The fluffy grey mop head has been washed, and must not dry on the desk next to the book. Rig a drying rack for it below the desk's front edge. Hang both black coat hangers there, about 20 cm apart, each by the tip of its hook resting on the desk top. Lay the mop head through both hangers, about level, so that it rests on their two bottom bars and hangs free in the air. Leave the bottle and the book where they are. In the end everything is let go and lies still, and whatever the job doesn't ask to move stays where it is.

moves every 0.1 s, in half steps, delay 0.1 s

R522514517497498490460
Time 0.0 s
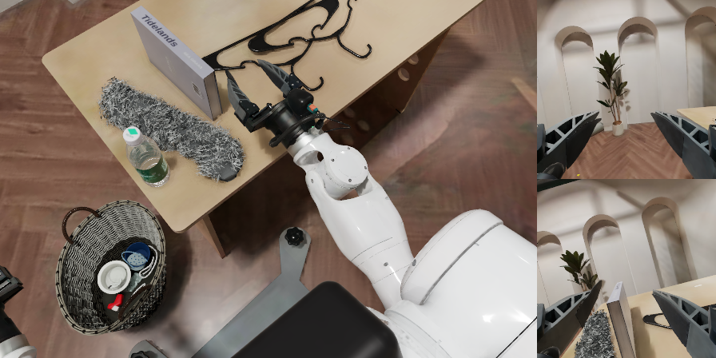C567 R489654373436483575570527566080e566660251 L372656282432492573572512568080e475659177

R543526533493498480460
R557530541494498475461
R557528538494498478480
R558532539492498477492
R557530541494498475500
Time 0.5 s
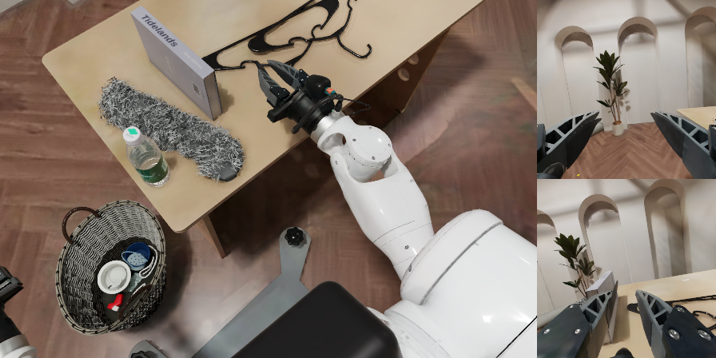C567 R501662382433501574573518566027e574658258 L372656282432492573572512568080e475659177

R557530541494498475500
R557530541492498477500
R557528541492498477500
R535514527496498485500
R535514527496498485500
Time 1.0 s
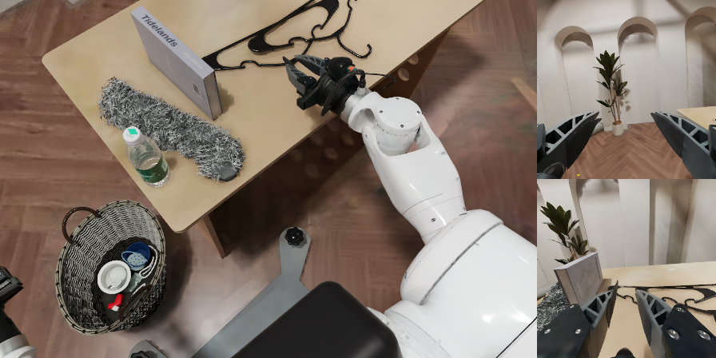C567 R514669391433518572574508567027e583654267 L372656282432492573572512568080e475659177

R546526532494496481500
R560528543495498476500
R537516528496500485500
R532516527495498486500
R543526533492498481500
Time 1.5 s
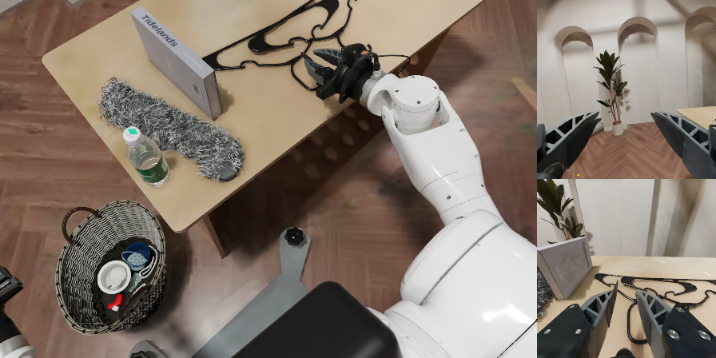C567 R523674397435530570573500568027e588650274 L372656282432492573572512568080e475659177

R556528542492498477500
R532516524496498485500
R534520525496498485500
R541530531493496480500
R556530542492498477500
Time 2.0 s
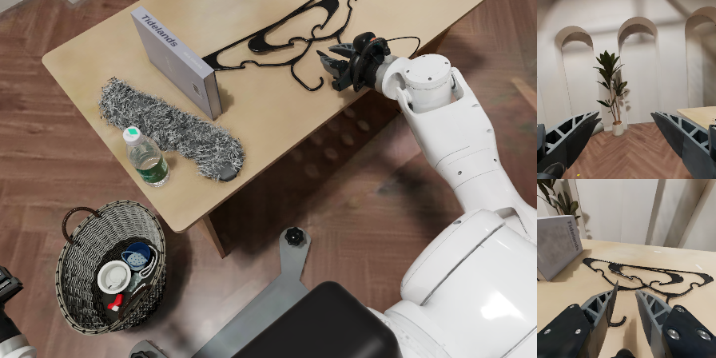C567 R535682405440546566571491570027e592644284 L372656282432492573572512568080e475659177

R532516527495498486500
R532518524495498486500
R544528531493498480500
R551526539494498478500
R531516526495498486500
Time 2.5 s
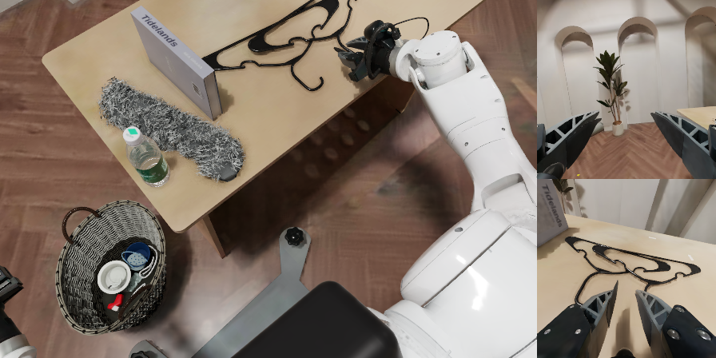C567 R546688413448559562567484572027e593637293 L372656282432492573572512568080e475659177

R524514521496498489500
R526514519497498488500
R526512519498500489500
R519510514498498493500
R514508511498498493500
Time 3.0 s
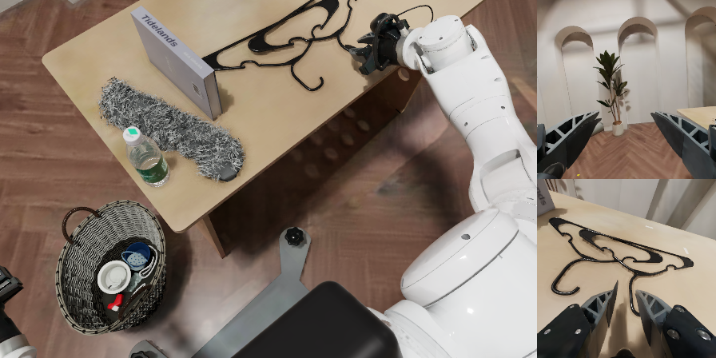C567 R552691417452565560565480573027e591634300 L372656282432492573572512568080e475659177

R513504512498500493500
R510506510
R511506508498500496500
R512506507499500494500
R511504508499498494500
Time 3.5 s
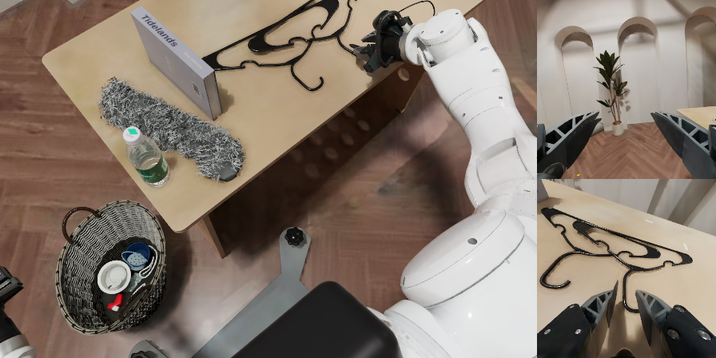C567 R555693420456568558564478574027e590632303 L372656282432492573572512568080e475659177

R506504505
hold
hold
hold
R490528503500502500500
R485550504
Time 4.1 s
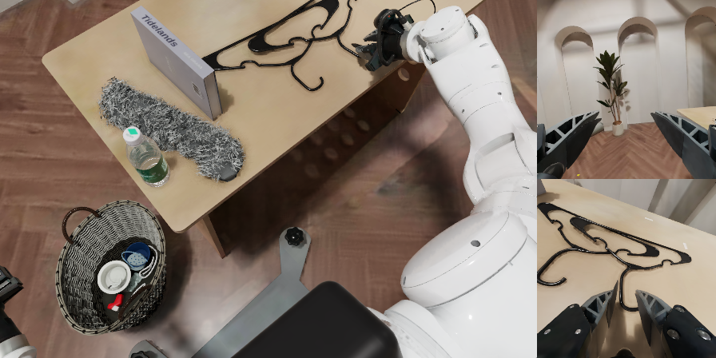C567 R556694421456569558563477574027e589631305 L372656282432492573572512568080e475659177

R483544500
R492524504
R495516506
R496514502
R497508500
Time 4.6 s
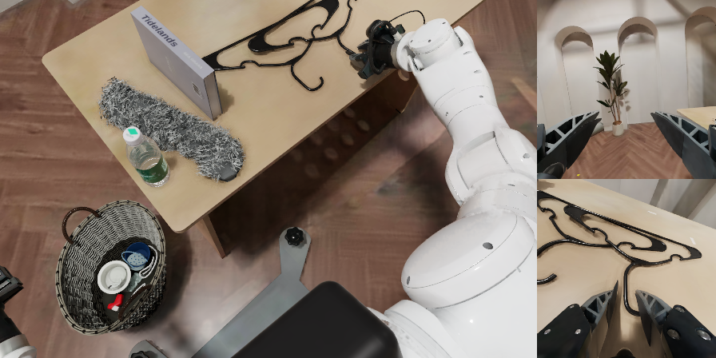C567 R554702422457569558563477574027e584633307 L372656282432492573572512568080e475659177

R497502500500502500473
R497502500500502500473
R497502498499500502487
R498502499499500502494
R500500500500500500494
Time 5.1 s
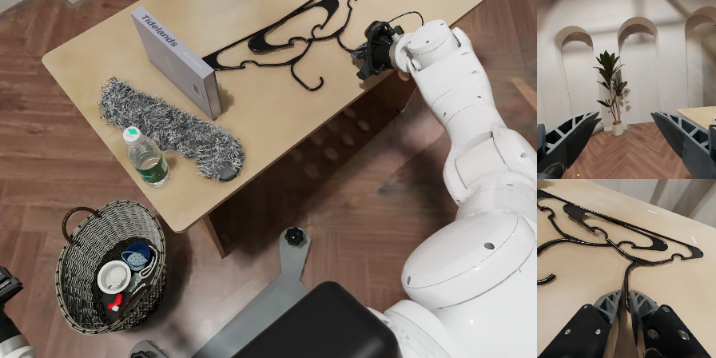C567 R554702422457569558564478574007e584633307 L372656282432492573572512568080e475659177

R500500500500500500494
R505486496
R512474494
R519456494
R520450493
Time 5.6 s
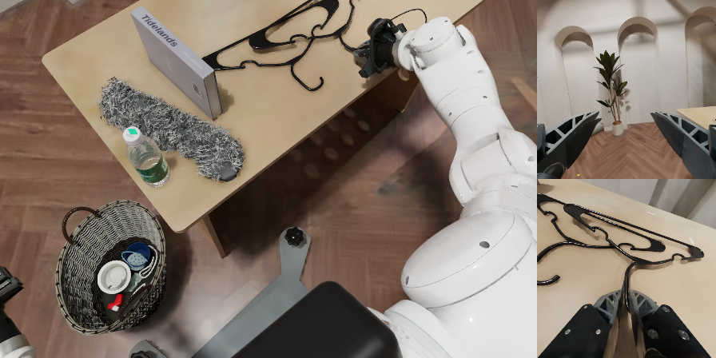C567 R555699421457569558564478574007e586633306 L372656282432492573572512568080e475659177

R514468495
R507490498
hold
hold
hold
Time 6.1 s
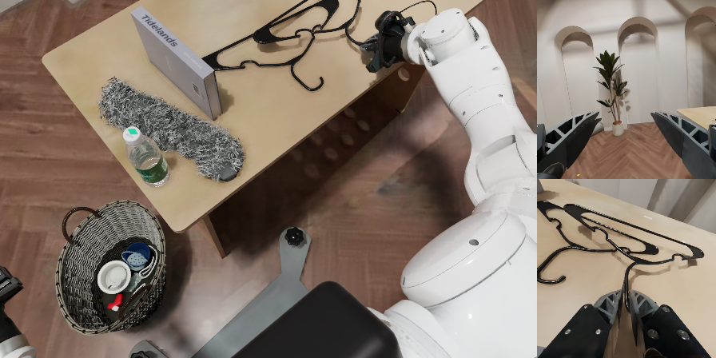C567 R557694420457569558564478574007e590630304 L372656282432492573572512568080e475659177

hold
R528486493494496491494
R554474485487494480494
R562466487487494478494
R563456483485490476494
R574444478482488471494
R580428480481488468494
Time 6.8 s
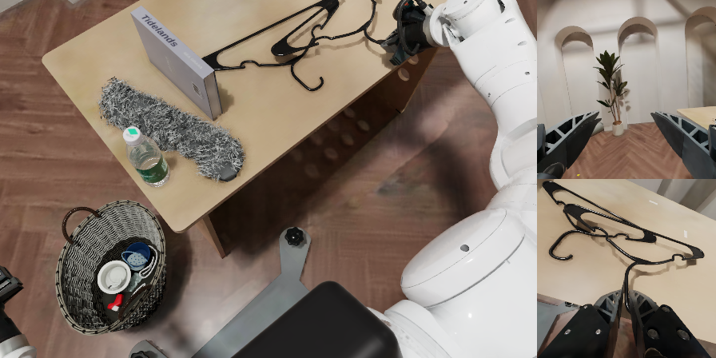C567 R572685415467584544553478582007e596619307 L372656282432492573572512568080e475659177

R580426477481488468494
R579428472483490467494
R579430469484490468494
R567444468486490472494
R560456470488492476494
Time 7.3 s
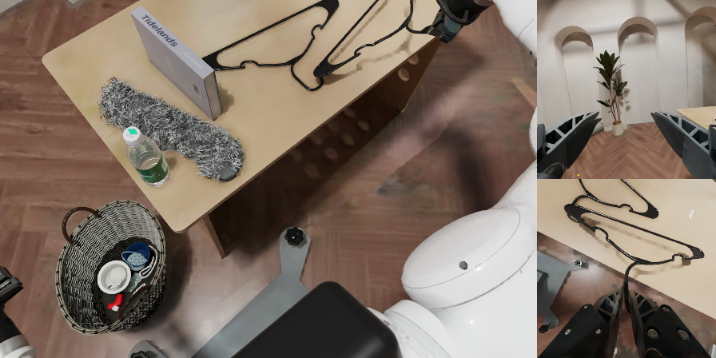C567 R590670407487595528539479590007e600604310 L372656282432492573572512568080e475659177

R552466471490492477494
R553472470491492478494
R558476463491490476494
R560484460489492474494
R563492457489490474494
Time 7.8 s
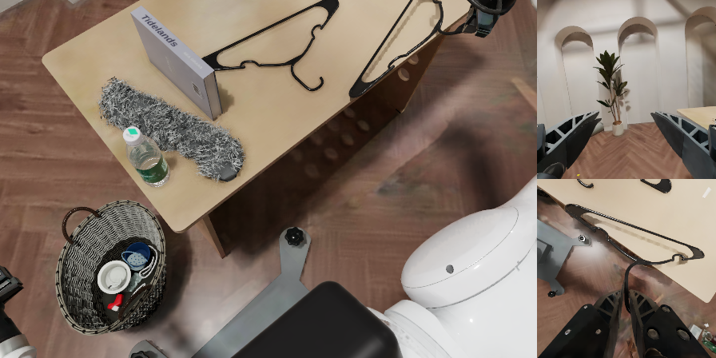C567 R604661398506598518528481594007e603591307 L372656282432492573572512568080e475659177

R566500452490490473494
R571500453489492472494
R563508453489490474494
R557514455492488474494
R551514459492488477494
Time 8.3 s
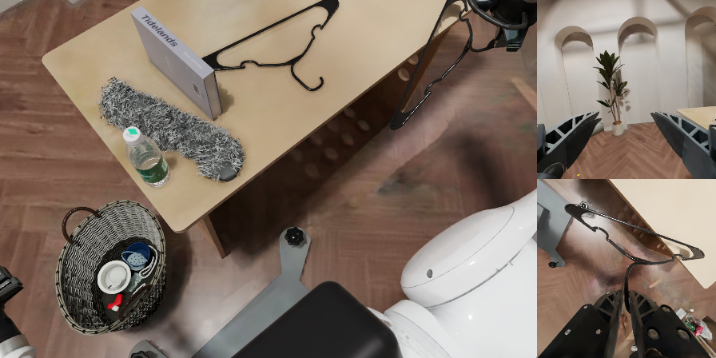C567 R619662387526596513515483597007e604576304 L372656282432492573572512568080e475659177

R547522461492486477494
R550532460492484474494
R538530466492488481494
R532538474490484480494
R536550479491476476494
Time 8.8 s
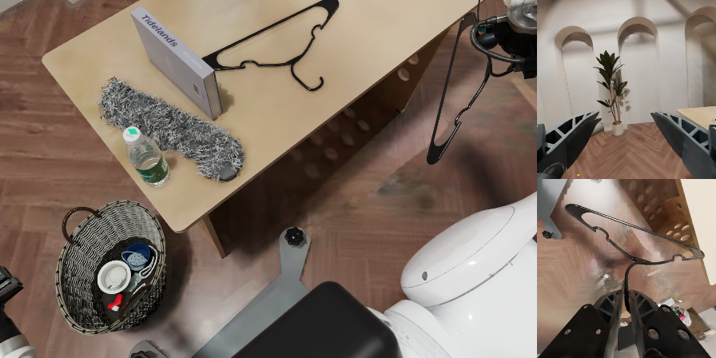C567 R629668380542590512499487599007e604573303 L372656282432492573572512568080e475659177

R522570481490472477494
R512572491490470477494
R492570511490468480494
R479568524490468483494
R484544515495482494494
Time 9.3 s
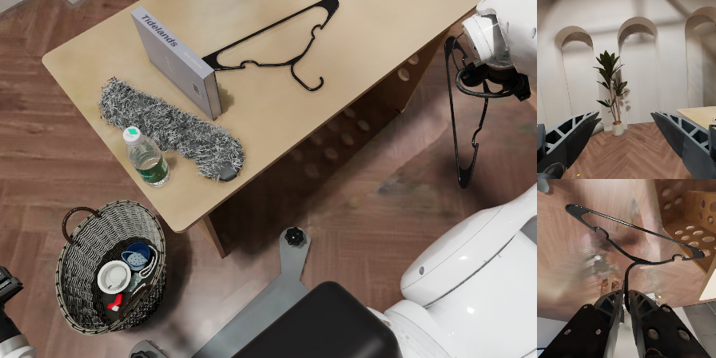C567 R631684382556580520469499595007e604582306 L372656282432492573572512568080e475659177

R477536520495486496494
R474534541497476490494
R465544533497480498494
R463538535497482498494
R460530550498478496494
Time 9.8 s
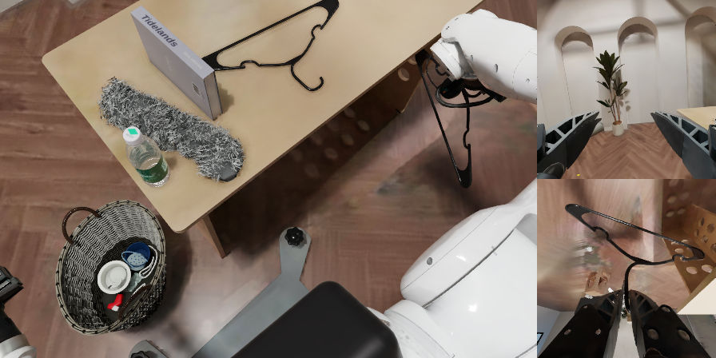C567 R625692390557577527452505588007e603599307 L372656282432492573572512568080e475659177

R450536550498478499494
R452530554501478498494
R451528555503478500494
R452526554503478500494
R467518533501488498494
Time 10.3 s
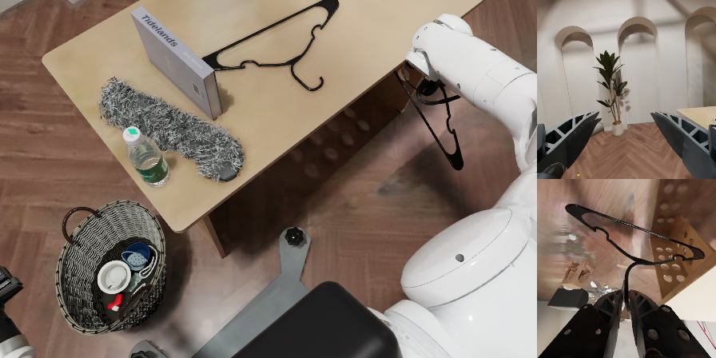C567 R613700403552576539435506575007e597614308 L372656282432492573572512568080e475659177

R468516536503486500494
R465516546506482499494
R466516542507484500494
R472514534506486499494
R487508518501492498494
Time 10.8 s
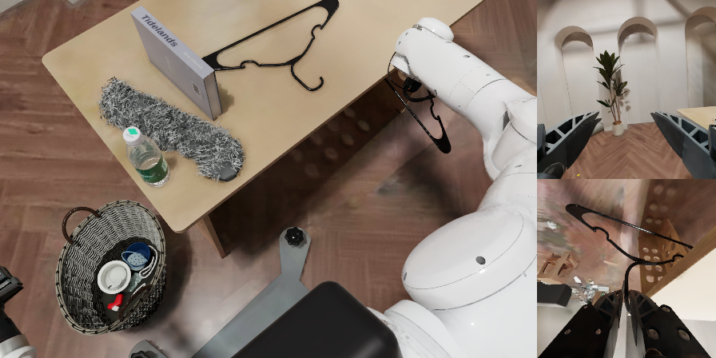C567 R606703413547573549425504566007e591620310 L372656282432492573572512568080e475659177

R486508515504494501494
R487506520507492500494
R488510516507490500494
R490508513506492499494
R496508509503494500494
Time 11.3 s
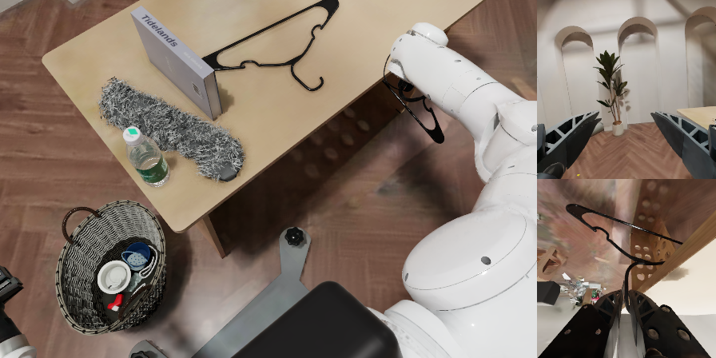C567 R603705417543571556421500561007e590622311 L372656282432492573572512568080e475659177

R492508511504494501494
R493504512506494499494
R492506511504494501494
R495506506
hold
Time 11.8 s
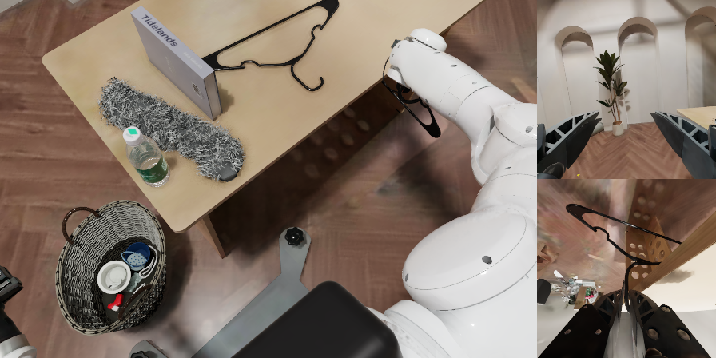C567 R601706420540569560418497557007e589623311 L372656282432492573572512568080e475659177

hold
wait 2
R500504500
R501508498501500498494
R501510498
R500512497
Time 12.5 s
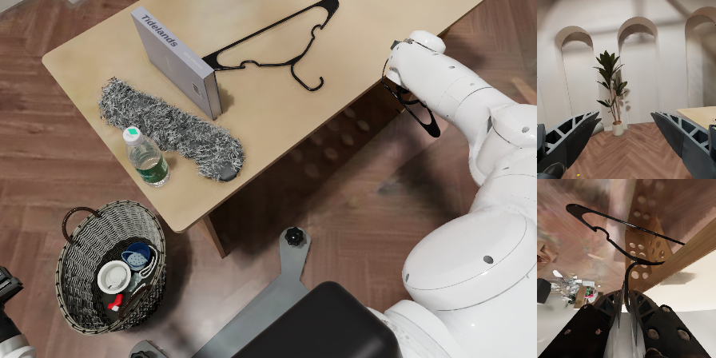C567 R601707420540568561418498557007e588624311 L372656282432492573572512568080e475659177

R501508498
R500504500
R500502500501500498514
R500502500501500498510
R500502500500500500507
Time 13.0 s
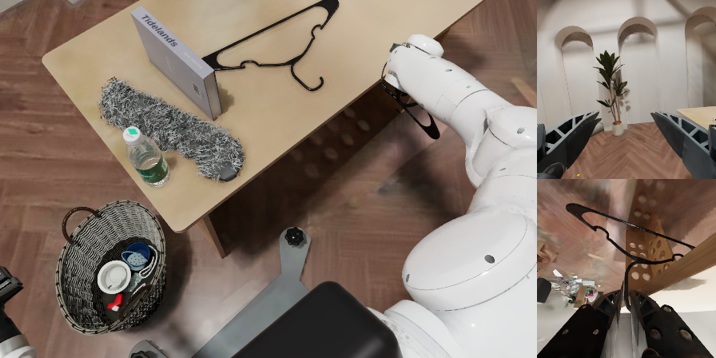C567 R601709420541568561418498557017e587625311 L372656282432492573572512568080e475659177

hold
hold
hold
hold
hold
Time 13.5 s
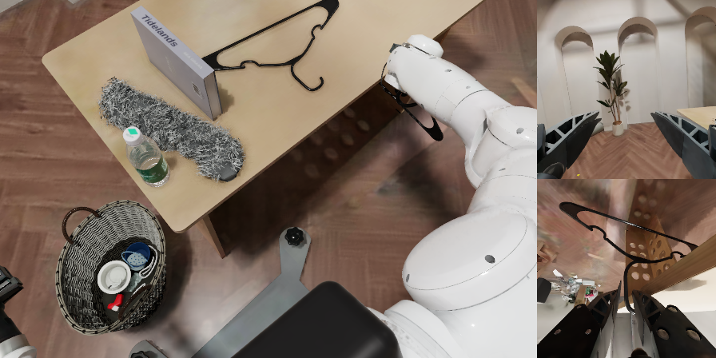C567 R601709420541568561418498557017e587625311 L372656282432492573572512568080e475659177

hold
hold
hold
hold
hold
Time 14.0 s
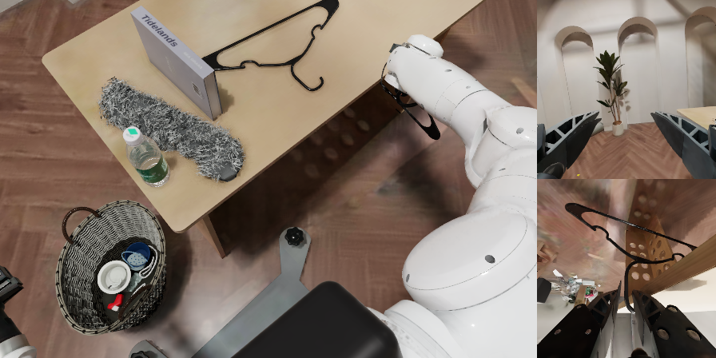C567 R601709420541568561418498557017e587625311 L372656282432492573572512568080e475659177

hold
hold
hold
hold
hold
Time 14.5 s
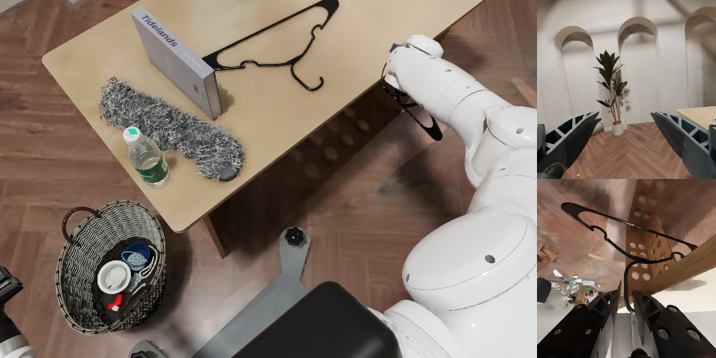C567 R601709420541568561418498557017e587625311 L372656282432492573572512568080e475659177

hold
hold
hold
R493490490
R487478480
R484466471500502503500
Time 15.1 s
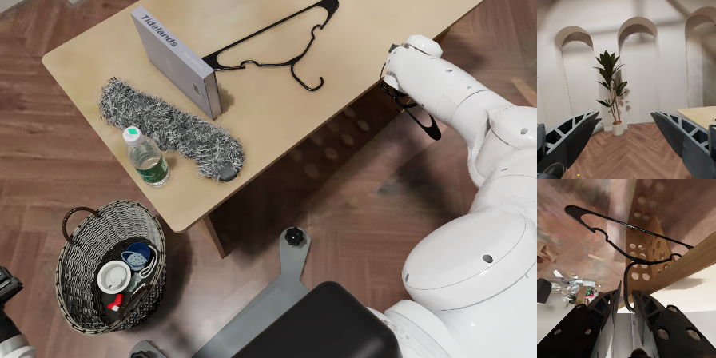C567 R599707418541568561418498557017e590623310 L372656282432492573572512568080e475659177

R481460463501504508500
R474462465501510518507
R473466470501516526507
R466470475503520530505
R463472479503520530500
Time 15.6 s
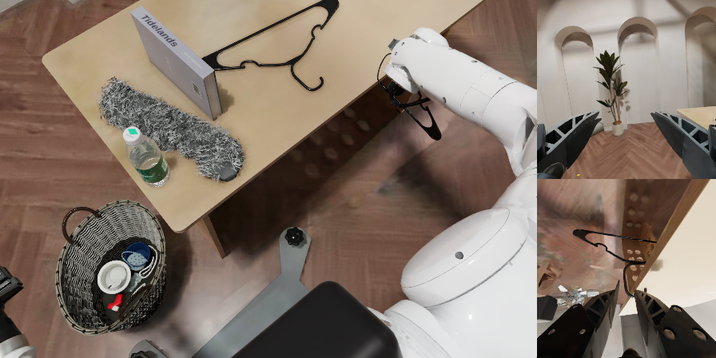C567 R592699409534575557428482567023e599614307 L372656282432492573572512568080e475659177

R455478483501518528500
R452478487501518528500
R448484489503520530500
R452486491503520530500
R449492491501520531500
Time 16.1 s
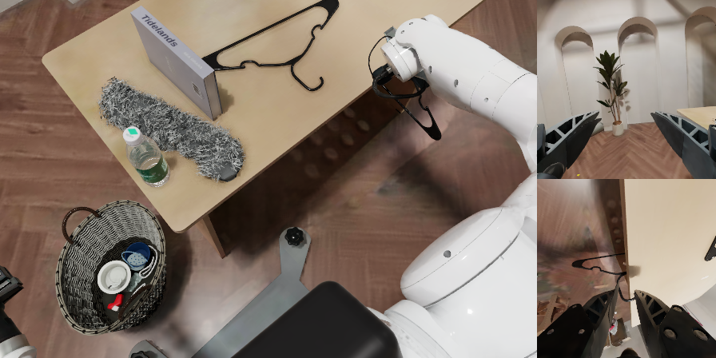C567 R580695405522582552449464578024e601611306 L372656282432492573572512568080e475659177

R449494494501520531500
R449498494501522531500
R452498494503522530500
R450500493503520530500
R452502491501520531500
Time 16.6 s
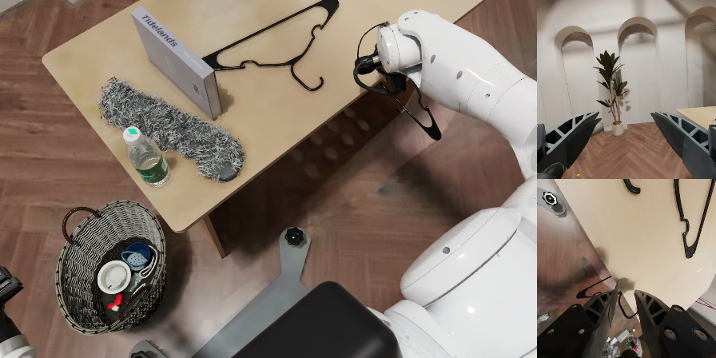C567 R568694404509586551475453584024e601615305 L372656282432492573572512568080e475659177

R453502489501522531500
R454500491501522531500
R454500488501520531500
R454498488501520531500
R454498485500520530500
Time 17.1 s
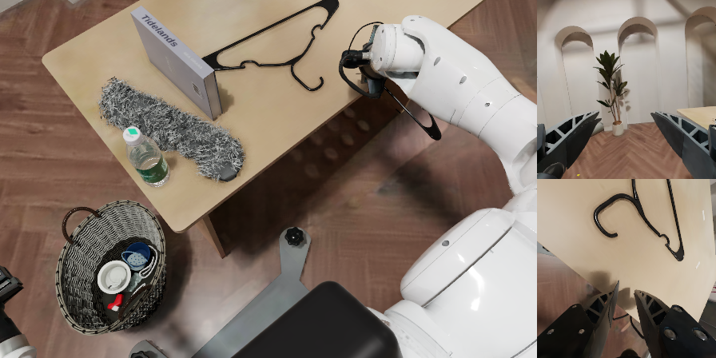C567 R554694401493585552509449585024e600623300 L372656282432492573572512568080e475659177

R454496485501520531500
R452494484503520532500
R452494481501522531500
R450494483501522531500
R448492483502520534500
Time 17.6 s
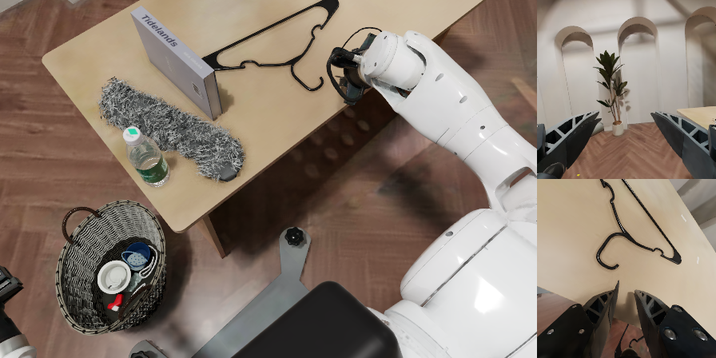C567 R543693398481581555536453581024e597633293 L372656282432492573572512568080e475659177

R449496481500520533500
R452498484501520531500
R469498491501512518500
R474500495500512517500
R473500500501516518500
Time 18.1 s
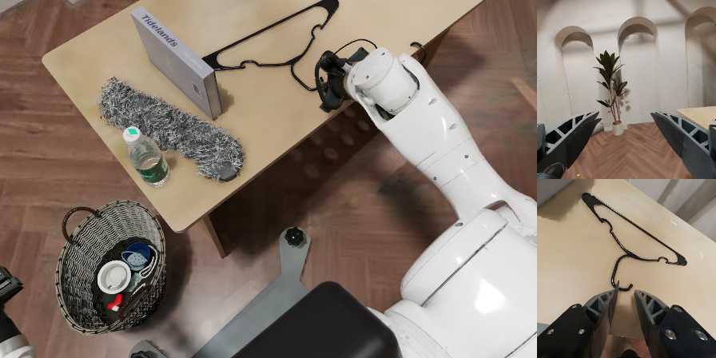C567 R532692395471574561559464572024e589645285 L372656282432492573572512568080e475659177

R469506494500514520500
R481502498500508510500
R489502502500506507500
R488506503500508510500
R489510502500508510500
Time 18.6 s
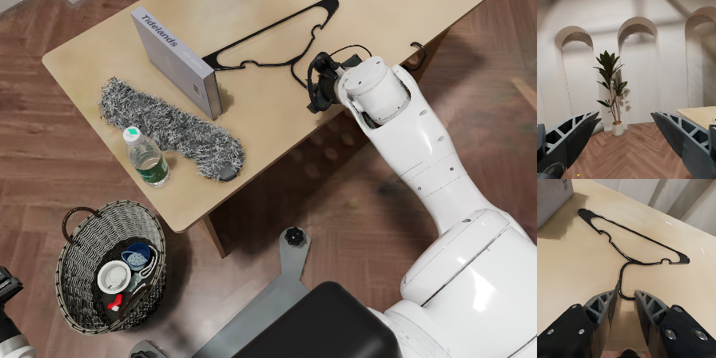C567 R527694394468571563568471567024e584650281 L372656282432492573572512568080e475659177

R490510503498508509500
R492508504498508509500
R490508503500508510500
R493506502501506506500
hold
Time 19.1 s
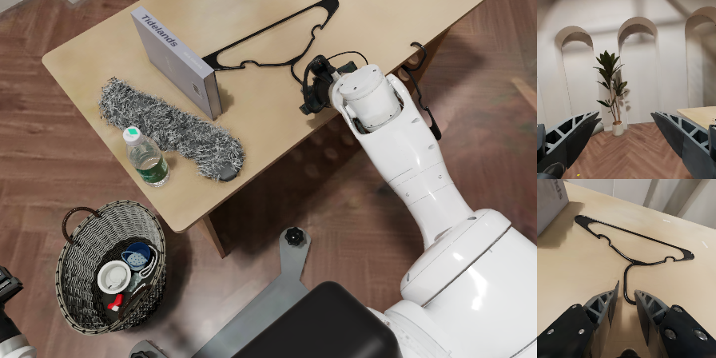C567 R524696395467569565575477563024e579654279 L372656282432492573572512568080e475659177

hold
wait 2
R500504503
R500508507
R498508506
R496508505
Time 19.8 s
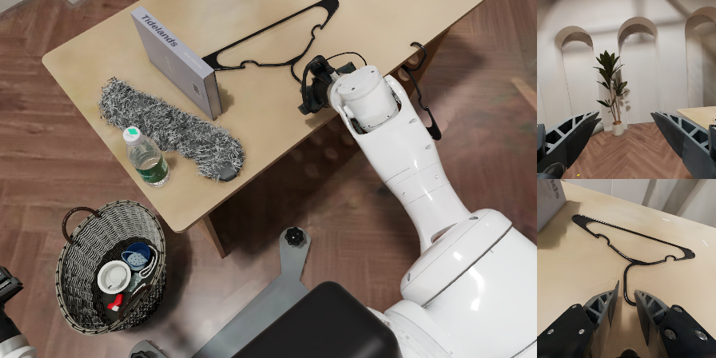C567 R524697396467569565575477562024e577654280 L372656282432492573572512568080e475659177

R495510506
R496508505
R498508506
R496508509499502502500
R496506505
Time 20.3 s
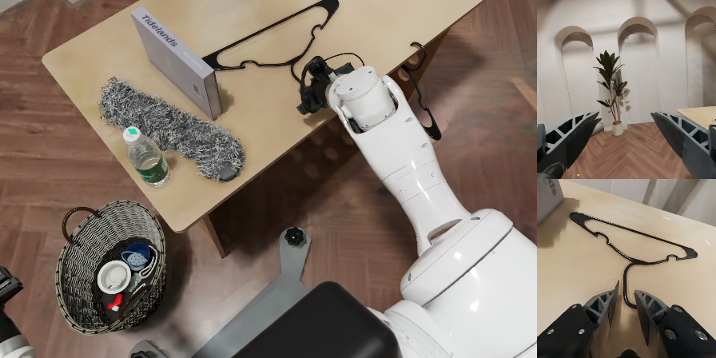C567 R524699397468569565575477562024e576654281 L372656282432492573572512568080e475659177

R496506505
R497510508
R496508505
R496506502
R497506500
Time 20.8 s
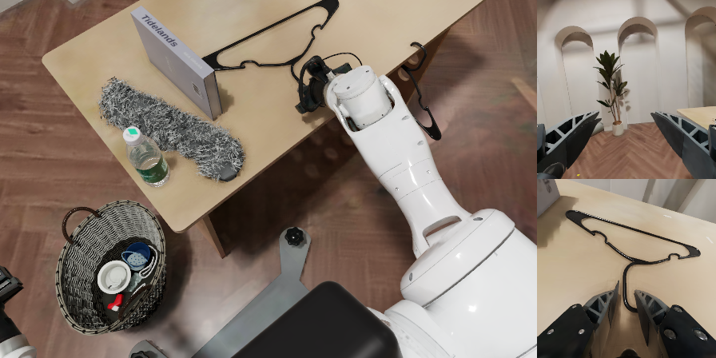C567 R523701399468569565576478562024e575654282 L372656282432492573572512568080e475659177

R500506500
R500506500
R500506500
R498506499
R498506499
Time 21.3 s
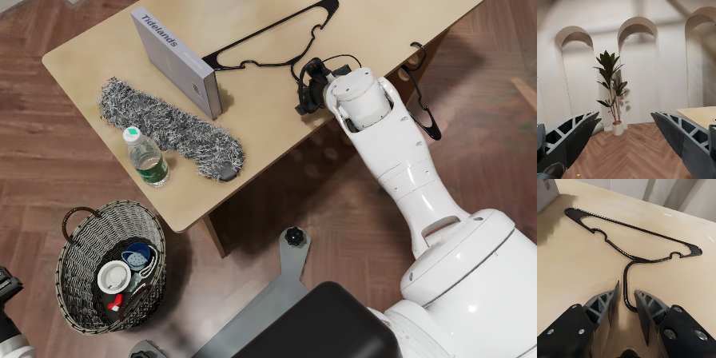C567 R523703399468569565576478562024e575654282 L372656282432492573572512568080e475659177

R497506500
R499508502
R500508500
R500508497
R500500500
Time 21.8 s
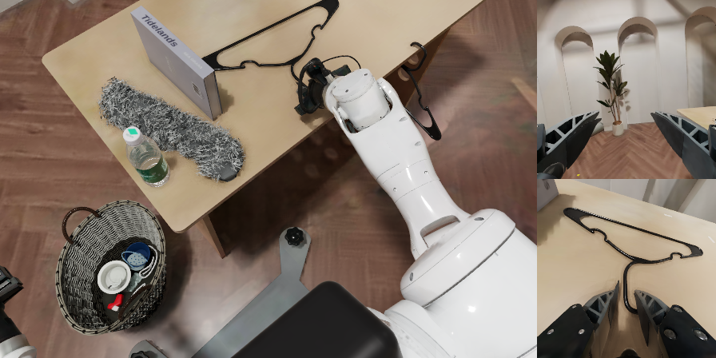C567 R523703399467568565576478561024e574654282 L372656282432492573572512568080e475659177

hold
hold
hold
hold
R500502500502500501476
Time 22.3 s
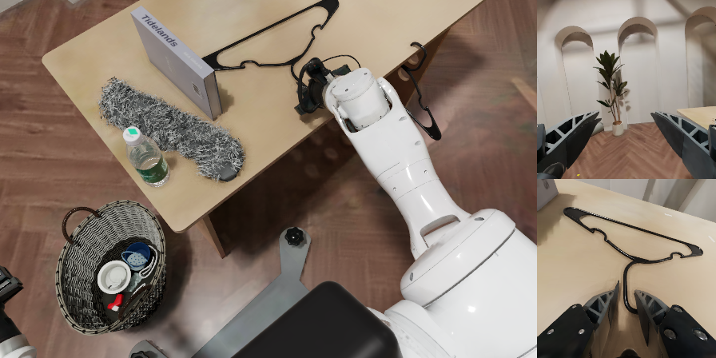C567 R523703399468569565576478562024e574654282 L372656282432492573572512568080e475659177

R500500500502500501476
R501500498500500500489
R501500498500500500494
R502500501500500500494
R502500501500500500494
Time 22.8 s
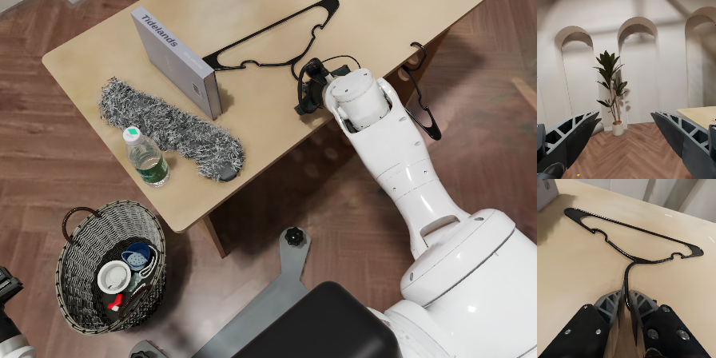C567 R523703399467569565576478562007e575654282 L372656282432492573572512568080e475659177

R507486498
R511474496
R516456495
R519448494
R514464498
R504486501
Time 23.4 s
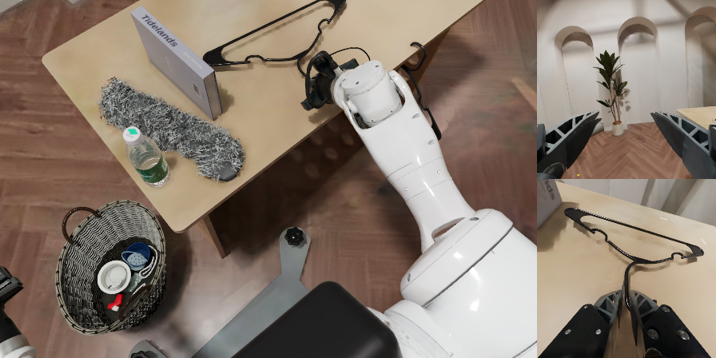C567 R527695398467569565576478561007e579653281 L372656282432492573572512568080e475659177

hold
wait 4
R519486482500494497494
R538472463498486493494
R556466459496484489494
R538480476498492493494
